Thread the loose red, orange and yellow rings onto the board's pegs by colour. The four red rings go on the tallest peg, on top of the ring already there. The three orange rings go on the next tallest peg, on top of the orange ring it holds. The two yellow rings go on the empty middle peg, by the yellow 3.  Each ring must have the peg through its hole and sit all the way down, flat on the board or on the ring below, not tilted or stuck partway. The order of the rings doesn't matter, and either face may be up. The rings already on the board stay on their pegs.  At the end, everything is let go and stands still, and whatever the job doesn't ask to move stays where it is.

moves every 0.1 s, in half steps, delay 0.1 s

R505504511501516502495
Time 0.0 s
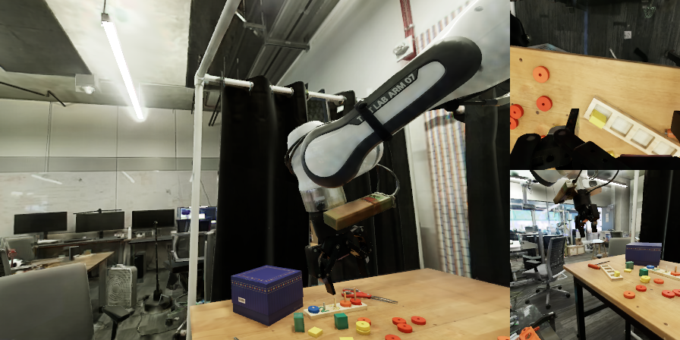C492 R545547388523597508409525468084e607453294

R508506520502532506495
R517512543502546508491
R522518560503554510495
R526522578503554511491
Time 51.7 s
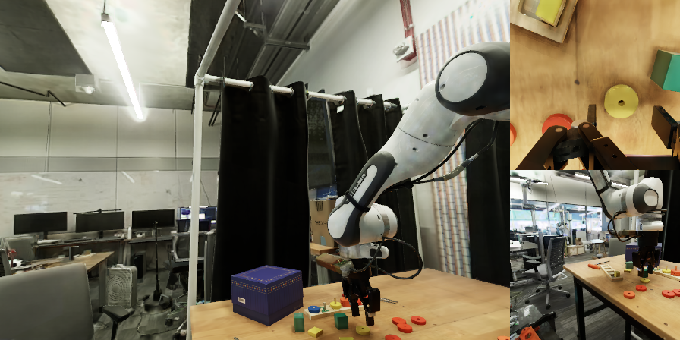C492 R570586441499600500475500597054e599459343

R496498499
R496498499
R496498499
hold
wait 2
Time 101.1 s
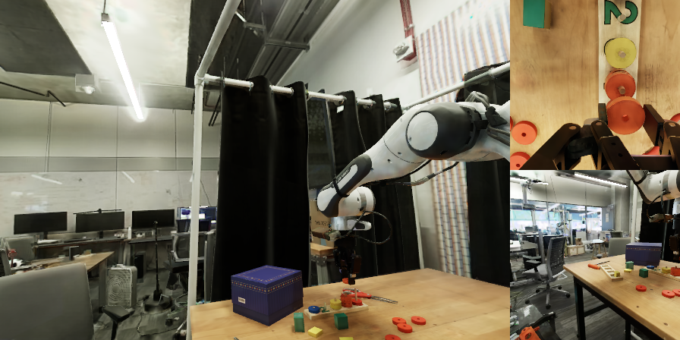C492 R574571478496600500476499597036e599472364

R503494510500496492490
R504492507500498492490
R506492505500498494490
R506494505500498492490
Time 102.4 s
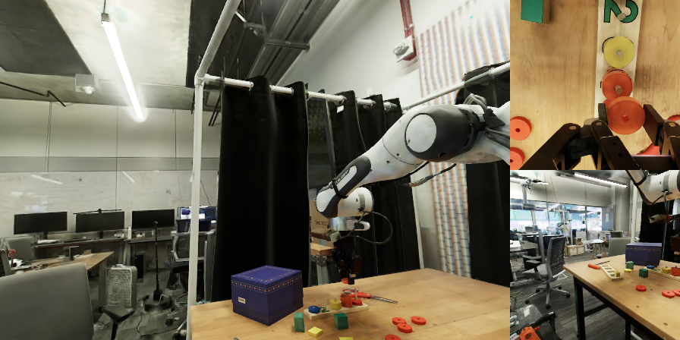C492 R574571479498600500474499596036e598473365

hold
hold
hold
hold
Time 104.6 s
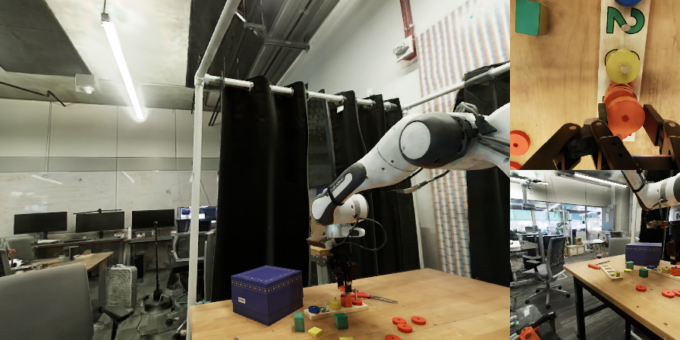C492 R571577478500600498474502597036e597475367

R500506500
R500504500
R501504498
R503500495
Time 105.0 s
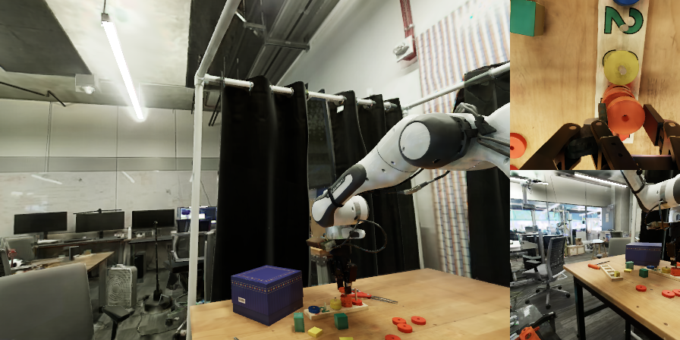C492 R571579479499600499474501597036e597476367

R503498495
R503494495
R503494495
R503494495
R503494495
R503494495
R503494495
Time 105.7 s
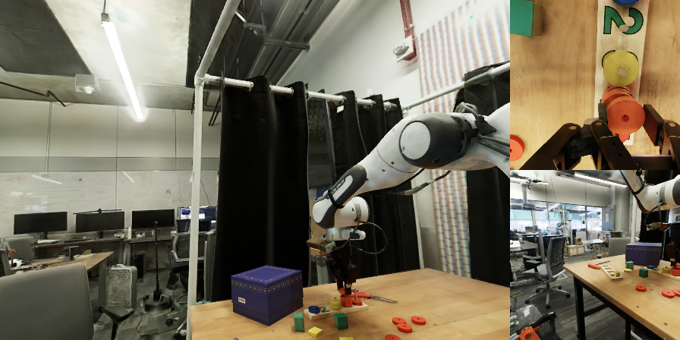C492 R571579478499600499474500597036e597475367

R503494495
R503496497
hold
hold
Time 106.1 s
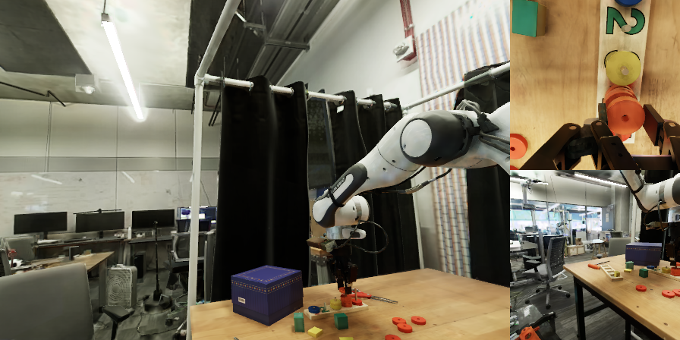C492 R571578478499600500474500597036e597475367

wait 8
R499508502
R497512505
R498518507
R497522509
R497522511
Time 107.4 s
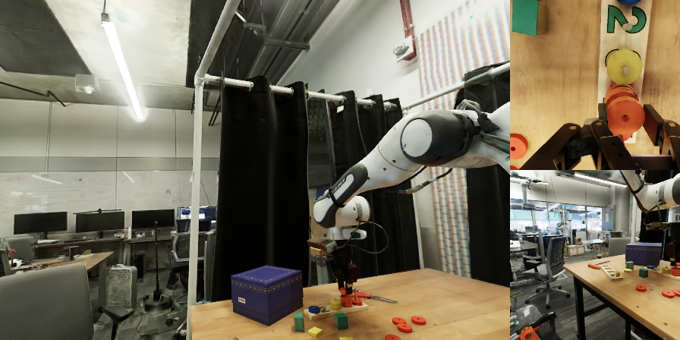C492 R571579478499600500474500597036e597475367

R497524511
R497524511
R497520511
R497514511
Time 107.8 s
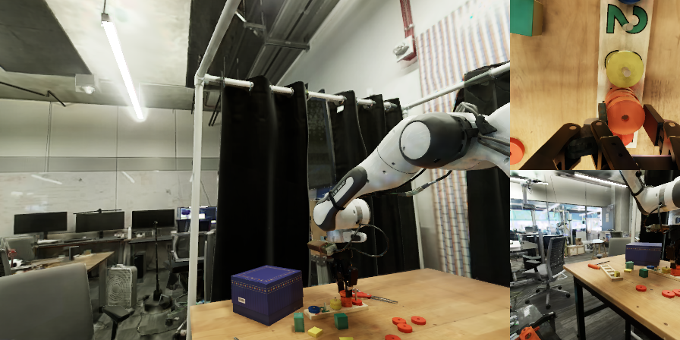C492 R571581478499600500474500597036e597476367

R497510509
R497508509
R497508509
R497508509
R497508509
R497508509
R497508509
R499508509
R498508507
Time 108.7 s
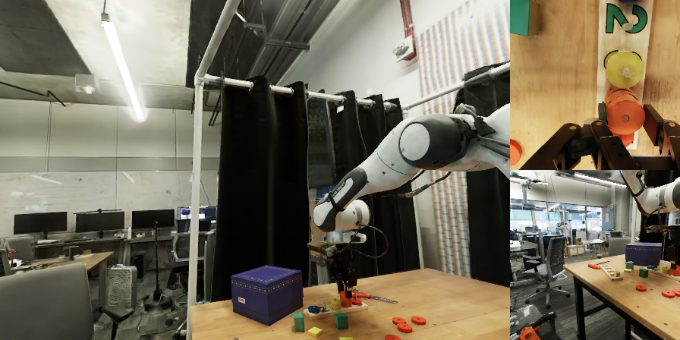C492 R571582479499600500474500597036e597476368

R499508502
R498508501
R499508498
R499508498
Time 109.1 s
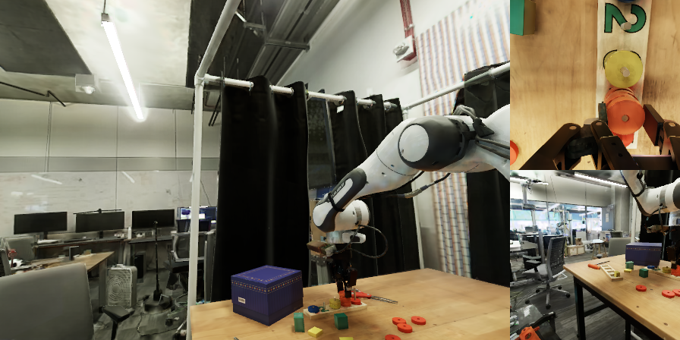C492 R571582480499600500474499597036e597477368

R499508498
R499502498499500498518
R499496498499500498518
R499480498499500498518
R499464498500500500511
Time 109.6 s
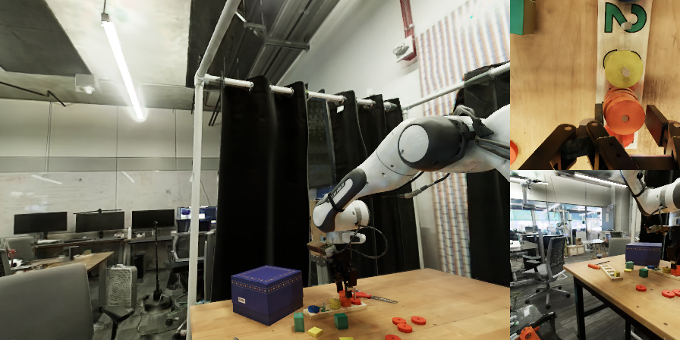C492 R571582480499600500474500597050e597476368

R513438488
R527420473
R551426449
R573438432
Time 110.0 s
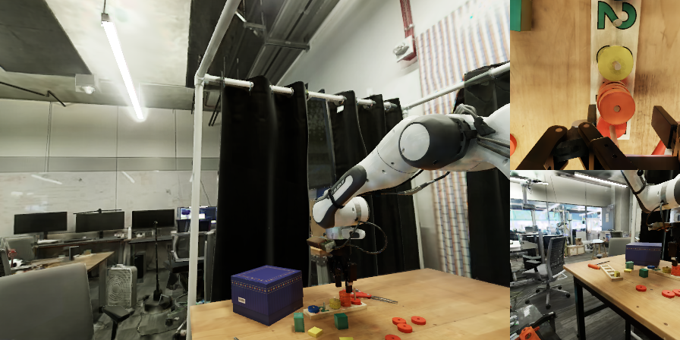C492 R572577481499600502475498597054e597475367

R587456415
R570472420494498500500
R567480419
R565484418
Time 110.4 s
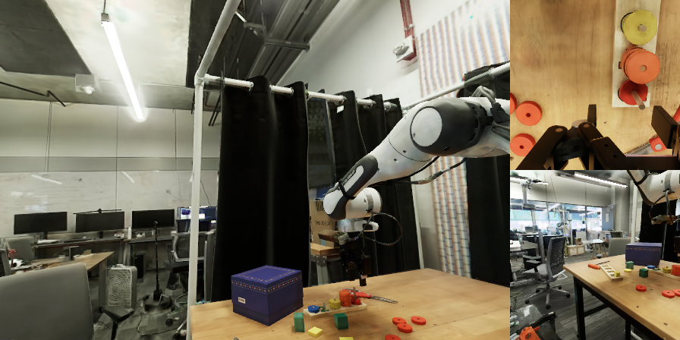C492 R584572475501600501476500597054e601469361

R572486415
R559484426
R563484424
R564486422502498506500
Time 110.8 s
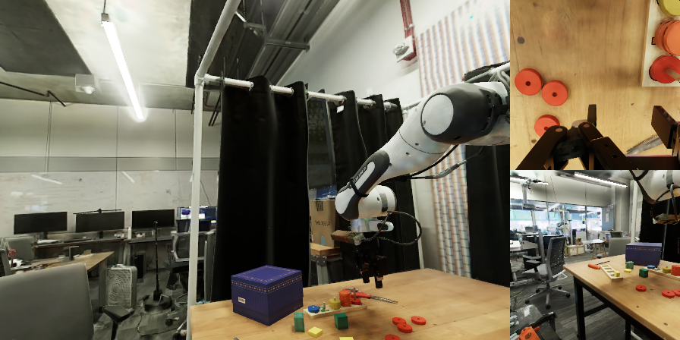C492 R594572468502600500476501597054e604465355

R571490416502498506500
R555490427500498506500
R553500425500498506500
R551512428500498506500
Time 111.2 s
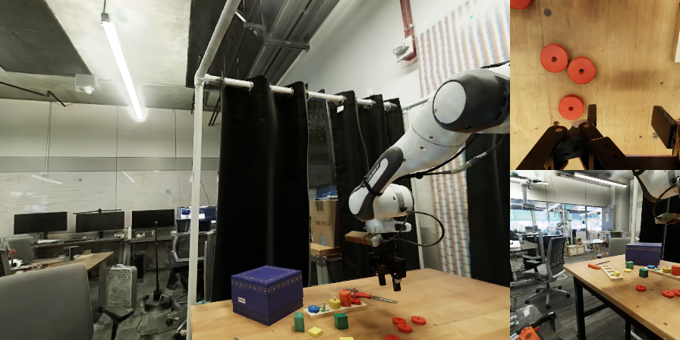C492 R603573462502600499476501597054e606462351

R551520428502498506500
R543518435502498508500
R531520445502498508500
R518520455502498508500
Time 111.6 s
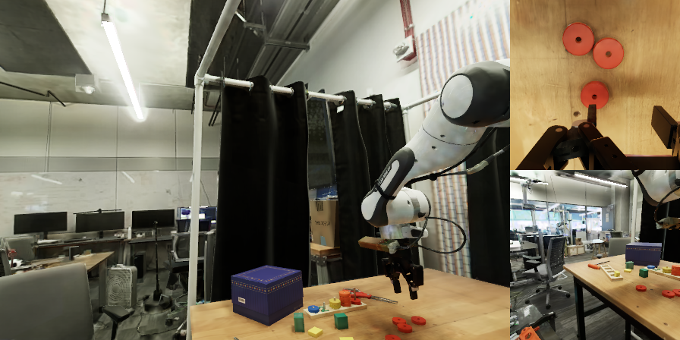C492 R612578455502600499476501597054e608460348

R509520462502498506500
R504518465502498506500
R503514470502498506500
R503506474502498506500
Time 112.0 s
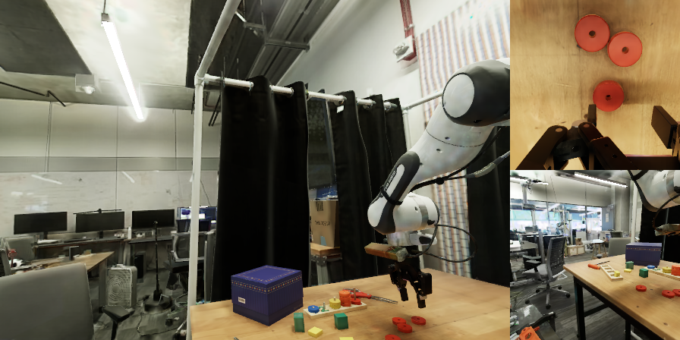C492 R614583452502600500476501597054e608460347

R504506478500498506500
R502506480500498506500
R501510483502498506500
R500512485502498506500
